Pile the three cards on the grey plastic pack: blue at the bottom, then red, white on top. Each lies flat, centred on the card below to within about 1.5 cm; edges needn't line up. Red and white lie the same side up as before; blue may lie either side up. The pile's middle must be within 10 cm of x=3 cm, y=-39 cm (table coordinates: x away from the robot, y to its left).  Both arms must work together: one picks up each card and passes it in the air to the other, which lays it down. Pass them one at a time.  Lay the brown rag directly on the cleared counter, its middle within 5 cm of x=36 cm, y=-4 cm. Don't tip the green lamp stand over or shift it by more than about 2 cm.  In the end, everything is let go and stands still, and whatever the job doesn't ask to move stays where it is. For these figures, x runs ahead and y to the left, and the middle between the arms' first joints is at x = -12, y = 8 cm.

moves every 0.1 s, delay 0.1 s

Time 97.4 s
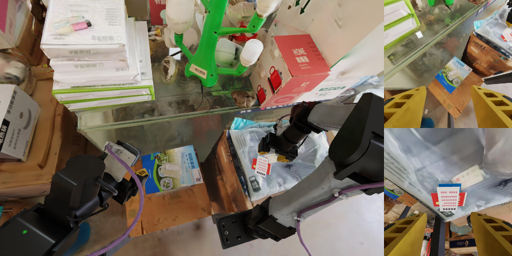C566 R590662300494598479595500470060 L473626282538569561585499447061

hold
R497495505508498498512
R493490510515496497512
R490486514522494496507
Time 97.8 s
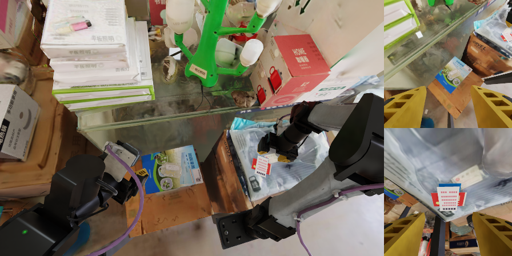C566 R589661300495598483595499470071 L473626282538569561585499447061

R489487519526492496500
R487490524528491496500
R486491527529490496500
R486489529530490496500
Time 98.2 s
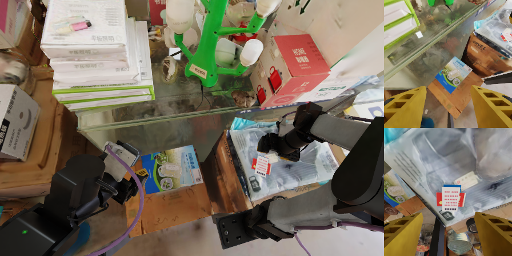C566 R587655302502600505597499476071 L473626282538569561585499447061

R487487531531490496500
R487485533532490496500
R487484534533490496500
R487483534533489496500
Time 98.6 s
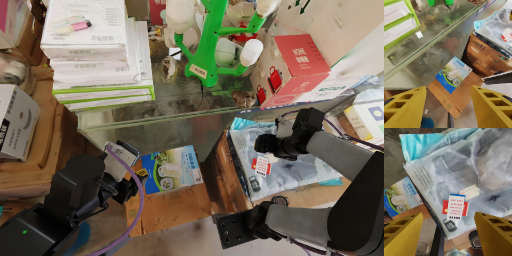C566 R583652305506596529598499483071 L473626282538569561585499447061

R487481535533489496500
R485481539534487497500
R483481542534486498500
R481482544534484500500
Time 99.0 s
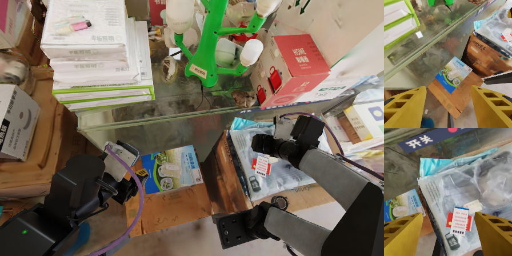C566 R580650310505586551600500490071 L473626282538569561585499447061

R480480545535484500500
R480479546536483500500
R478480544535482501500
R477477543536482500500
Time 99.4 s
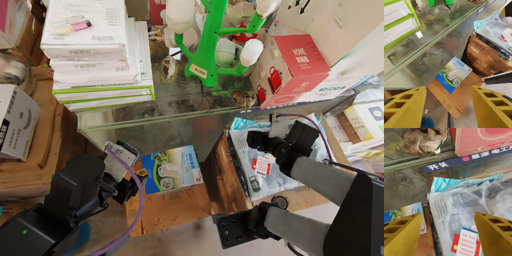C566 R576650318497572570600502501071 L473626282538569561585499447061

R477473543538482500500
R479475544531485499500
R483476542524489498500
R486476540518492498500
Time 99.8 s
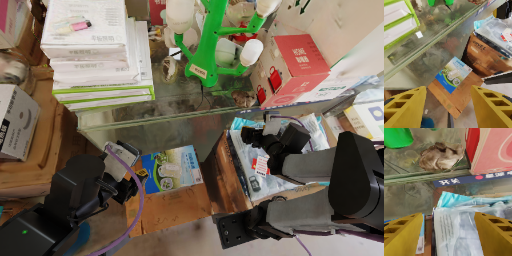C566 R571651326488558580599502513071 L473626282538569561585499447061

R492476534515495499500
R494483528512497500500
R494490521509498500500
R493493520507498500500
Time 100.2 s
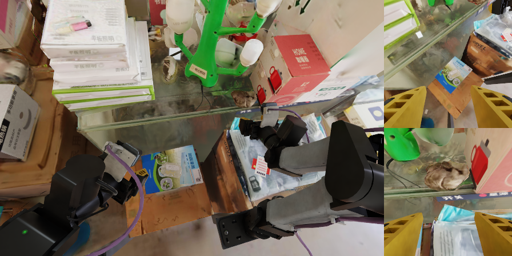C566 R570649333486554583599500517071 L473626282538569561585499447061

R495492520507499500500
R497491521508499500500
R497494519507499500500
R496495518506499500500
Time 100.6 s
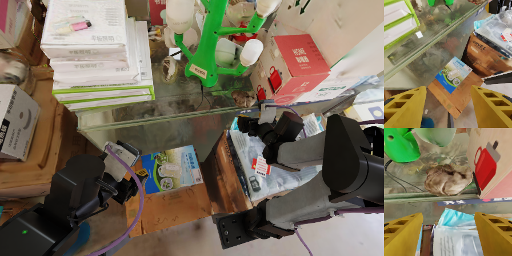C566 R569650336485554583598500517071 L473626282538569561585499447061

R495492517507499500500
R496491514507499500500
R496493511506500500500
R497493509506500500500
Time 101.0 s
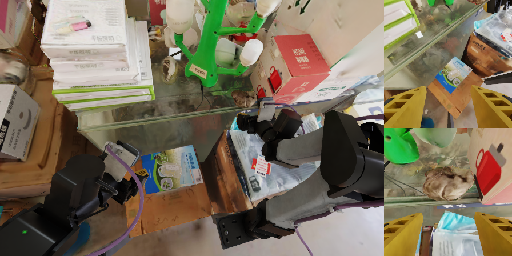C566 R569650338486553583598499517071 L473626282538569561585499447061

R497493509506499501500
R497493509506499501500
R497492509507499500500
R497489509507499500500
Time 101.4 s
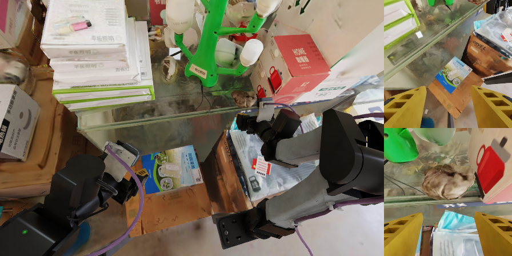C566 R569651339485554583599500517071 L473626282538569561585499447061

R499488508507499499500
R500490506505499499500
R500494503503499500500
R500497501
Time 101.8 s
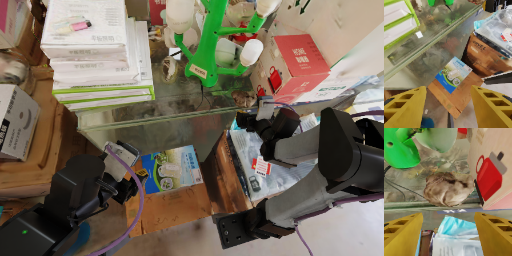C566 R569648341486549586598499517071 L473626282538569561585499447061

hold
hold
hold
hold
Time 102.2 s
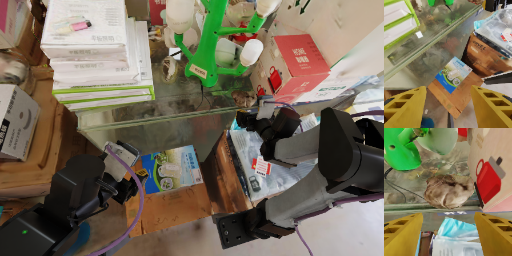C566 R568648341485549586598499518071 L473626282538569561585499447061

hold
hold
hold
R498501508500502500500
R497501516
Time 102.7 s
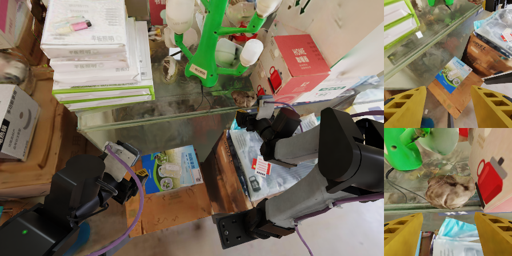C566 R568648341484548586598499519071 L473626282538569561585499447061

R497502523501504500500
R497504525500506500500
R499507521499506499500
R502507519500506499500
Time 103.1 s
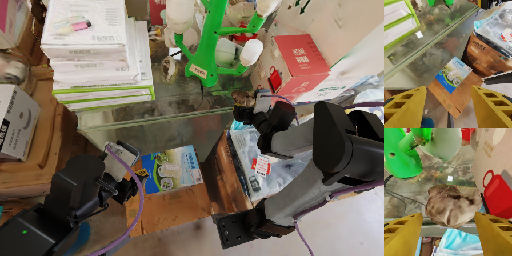C566 R565647349483547587598500519071 L473626282538569561585499447061

R504506513499506499500
R504508510499505499500
R502506509499504499500
R502507510499503499500
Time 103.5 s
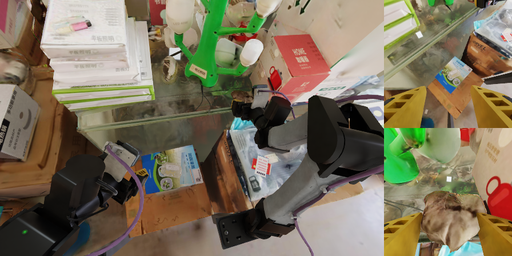C566 R565649353485547587599500517071 L473626282538569561585499447061

R502507507499503499500
R502508506499503499500
R502511504499503499500
R501511505499503499500
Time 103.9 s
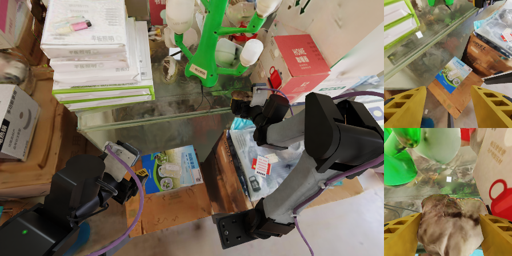C566 R565650355485547587599500517071 L473626282538569561585499447061

R502508505500503499500
R502506503499503499500
R502506501499503499500
R502506500499503499500
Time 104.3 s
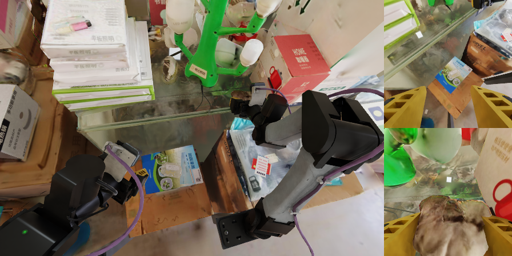C566 R565651356485546587599500517071 L473626282538569561585499447061

R502506500499503499500
R502506499498503499500
R502506499498503499500
R502506498498503499500
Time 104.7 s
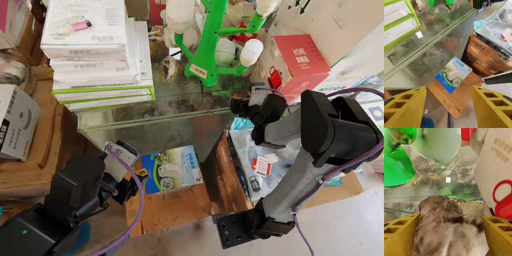C566 R565651357486546588599499516071 L473626282538569561585499447061

R502505498
R502505498
R502505497
R501505497
